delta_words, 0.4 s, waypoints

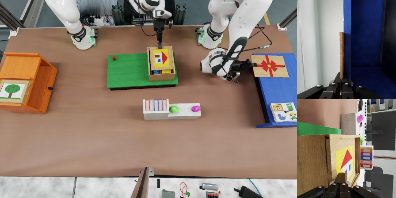R 67 857 666, 5 36 -93, 1 -93 -36, 0. L 689 877 528, 100 0 1, 0 100 0, 5. Camera 1049, -1 95 32, 100 1 0

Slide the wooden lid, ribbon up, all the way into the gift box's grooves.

R down 4 near 2 ccw 1 open 1 L away 1 tipleft 1 close 5
